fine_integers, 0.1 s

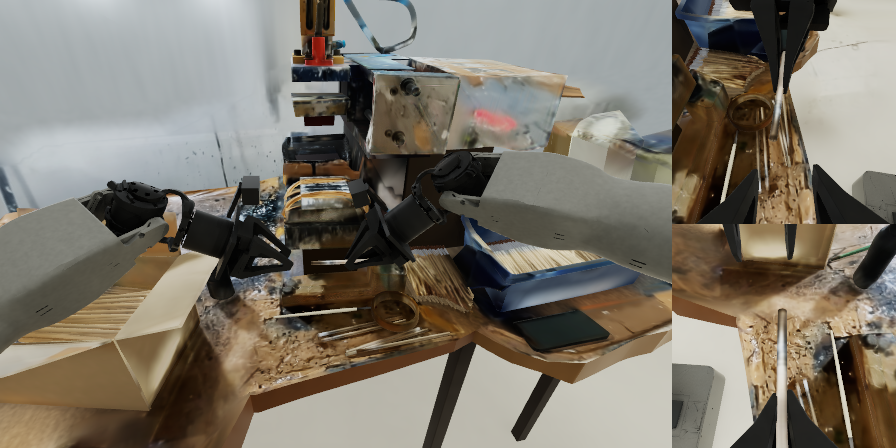R 582 28 219, -7 75 -66, 100 8 -2, 6. L 562 136 241, 14 -87 -47, -99 -17 2, 33. Base. Camera 149 58 558, 85 -1 -52, 0 -100 1
58248,2828,21876,-16466,-17626,-7255,560,56156,13569,24129,17141,-14341,10132,3308,0,0,0

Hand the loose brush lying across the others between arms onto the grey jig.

58476,2660,22478,-16060,-18025,-7181,0,56227,13607,24169,17156,-14346,10154,3277,0,0,0
